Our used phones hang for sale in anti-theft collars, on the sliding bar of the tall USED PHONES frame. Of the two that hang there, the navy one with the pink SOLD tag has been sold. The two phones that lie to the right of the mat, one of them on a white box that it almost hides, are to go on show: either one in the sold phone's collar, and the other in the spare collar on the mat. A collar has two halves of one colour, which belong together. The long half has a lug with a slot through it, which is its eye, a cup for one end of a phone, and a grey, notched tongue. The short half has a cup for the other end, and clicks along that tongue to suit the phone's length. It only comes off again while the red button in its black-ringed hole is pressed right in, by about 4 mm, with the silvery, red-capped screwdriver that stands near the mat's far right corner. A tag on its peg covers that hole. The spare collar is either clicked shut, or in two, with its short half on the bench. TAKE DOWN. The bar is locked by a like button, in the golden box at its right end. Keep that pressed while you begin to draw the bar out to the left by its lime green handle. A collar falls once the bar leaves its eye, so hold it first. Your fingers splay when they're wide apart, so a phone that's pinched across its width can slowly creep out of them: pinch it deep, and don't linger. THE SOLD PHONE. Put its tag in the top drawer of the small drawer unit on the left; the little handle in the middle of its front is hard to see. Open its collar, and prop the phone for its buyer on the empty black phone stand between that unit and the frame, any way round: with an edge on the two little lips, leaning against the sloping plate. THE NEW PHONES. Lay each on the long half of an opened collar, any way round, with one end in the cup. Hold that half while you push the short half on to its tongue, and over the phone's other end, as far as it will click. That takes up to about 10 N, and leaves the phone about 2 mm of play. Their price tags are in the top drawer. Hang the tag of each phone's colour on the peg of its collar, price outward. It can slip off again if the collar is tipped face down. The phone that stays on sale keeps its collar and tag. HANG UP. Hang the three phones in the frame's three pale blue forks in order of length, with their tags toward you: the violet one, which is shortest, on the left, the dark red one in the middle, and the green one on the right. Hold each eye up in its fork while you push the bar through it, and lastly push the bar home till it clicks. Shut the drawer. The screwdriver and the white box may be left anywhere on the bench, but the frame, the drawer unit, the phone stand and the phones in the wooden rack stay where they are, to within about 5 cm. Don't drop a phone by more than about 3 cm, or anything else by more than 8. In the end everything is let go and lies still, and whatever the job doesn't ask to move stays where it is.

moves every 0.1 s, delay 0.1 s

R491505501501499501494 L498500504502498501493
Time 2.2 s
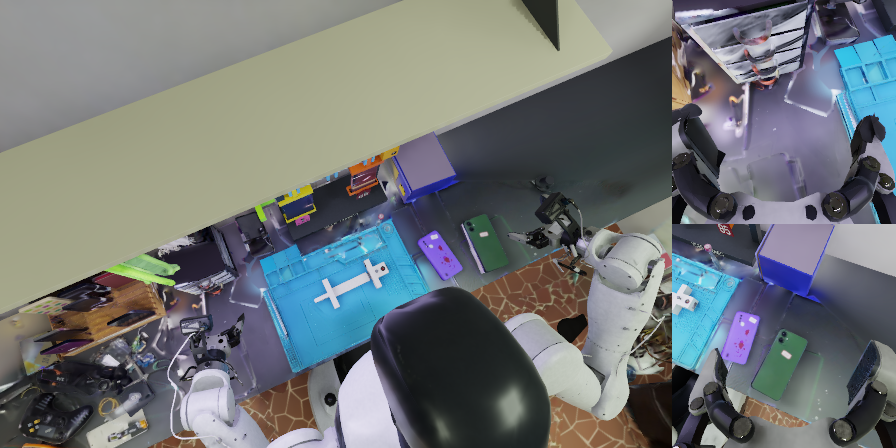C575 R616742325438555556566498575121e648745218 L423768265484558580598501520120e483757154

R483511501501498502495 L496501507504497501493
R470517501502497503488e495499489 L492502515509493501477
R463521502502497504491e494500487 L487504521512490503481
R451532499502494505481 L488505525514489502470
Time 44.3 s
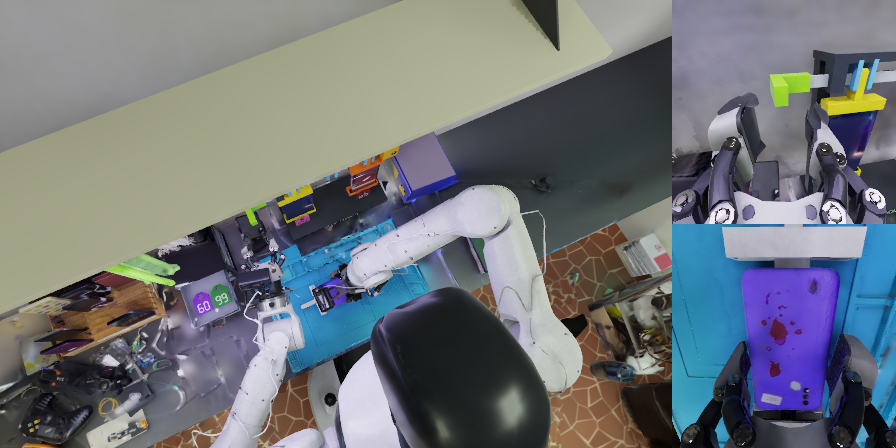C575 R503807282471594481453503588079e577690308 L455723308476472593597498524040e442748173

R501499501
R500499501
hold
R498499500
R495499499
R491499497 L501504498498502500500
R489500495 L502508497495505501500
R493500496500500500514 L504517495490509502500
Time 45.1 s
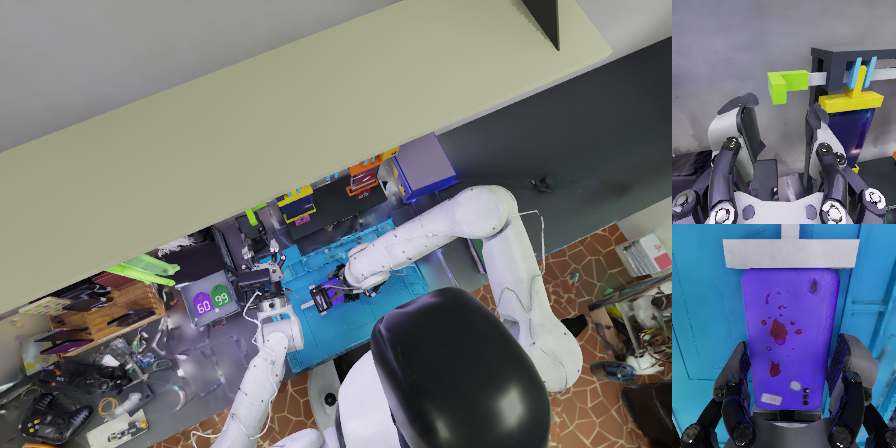C575 R500807282471594481453503588079e576690308 L456724307480475595598499520040e439745171

R497500498500500500514 L505524493486513502500
R499501499500500500511 L507532490482517503500
L508536488479519505500
R500497500 L508538487478520505500
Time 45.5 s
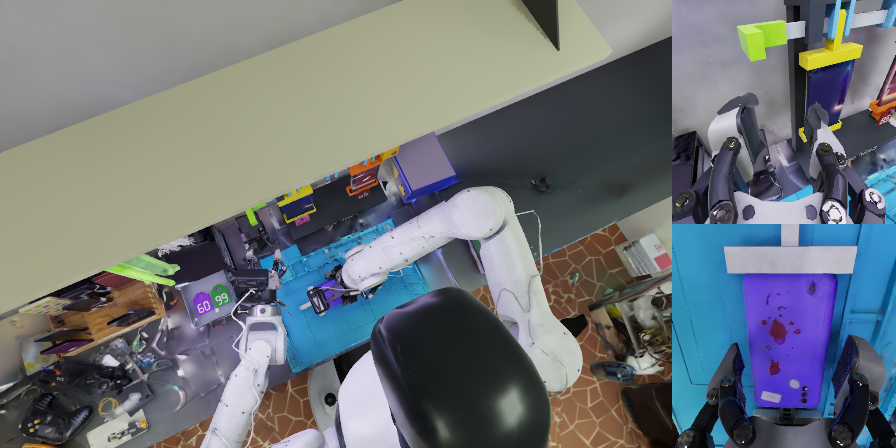C575 R499807281470594481453503588091e575690307 L459735306501496600600504499040e432736167

R500493500 L508538487478521505500e483471497
R501485501 L506539486478520506500e488478502
R503479501 L504538485479520507500
R509482505e518492504 L505539480480521508500
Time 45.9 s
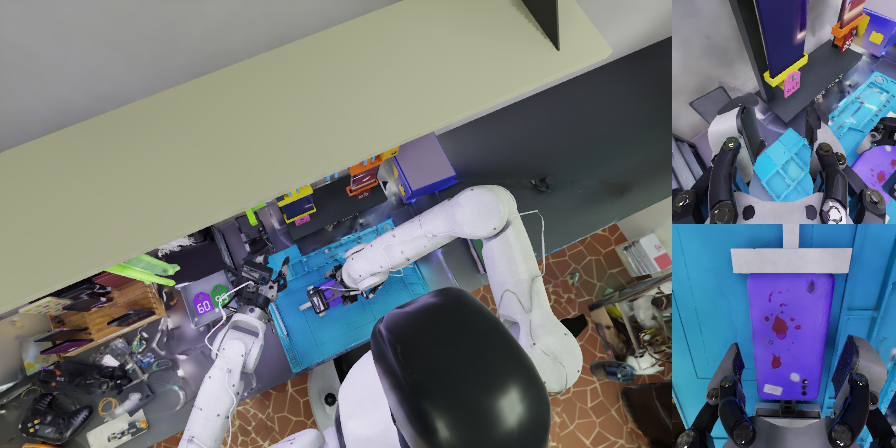C575 R500803281471594481453503588091e577688307 L466753301531529590594504466040e425724165

R515489507e522496505 L505540477481521509500
R526496512500501500491 L507540472483522511500
R535498515500500500491 L507539468484522512500
R549500522500501499480 L508540464486523514500
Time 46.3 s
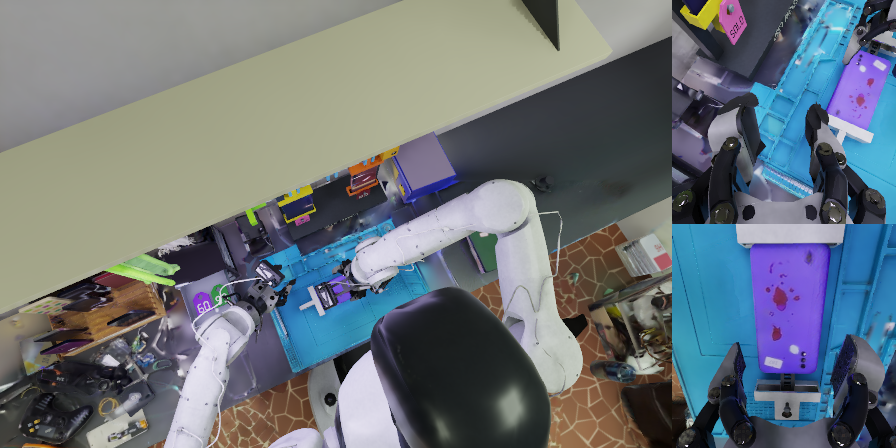C575 R507798285470593481453503588086e587685309 L472771289551557564577503436040e423722170

R559499527500501499484e563499501 L508539461487523514500
R556499526500501499481e564503498 L508534465489520512500
R548499521500502500488 L506529471491517510500
R533499514500501500490 L504519481494511507500
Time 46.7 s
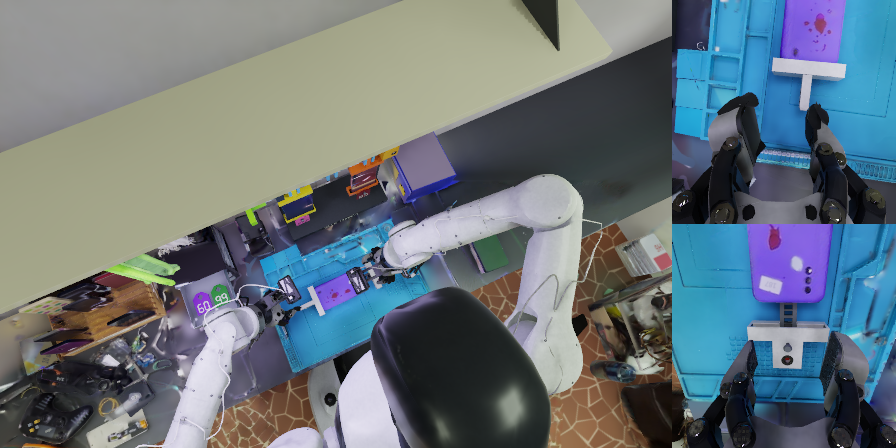C575 R530798296471594482453502588060e609684309 L477789271554578532549501413040e423724174

R522500509500501500495 L503512489496507504500
R509500504 L501505495498503502500
R504500500 L499502499
hold
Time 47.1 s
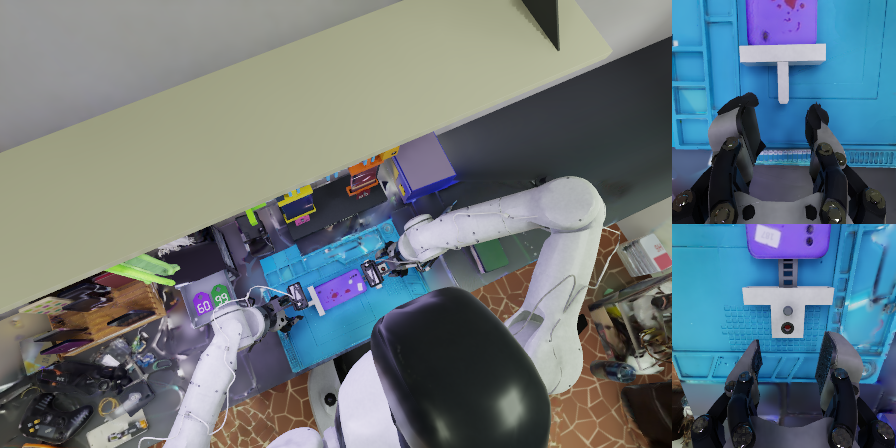C575 R536798298470594482454502589055e616683307 L478792268553581526544500410040e423725176

hold
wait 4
R498506499 L503505501
R495511498 L506510502
R495519497 L511516503
